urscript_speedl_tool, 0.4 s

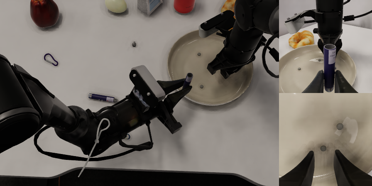R 198 676 364, 0 100 -1, 86 0 52, 23. L 76 607 286, 82 21 54, 55 1 -84, 12. Camera 715, -2 91 41, 100 2 0

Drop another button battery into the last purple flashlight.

speedl(in_tool([-0.001, -0.001, 0.060, 0.00, -0.03, 0.00]), a=5) # right
rq_move(193) # right
speedl(in_tool([0.000, 0.000, 0.000, 0.00, 0.00, 0.00]), a=5) # left
rq_move(255) # left
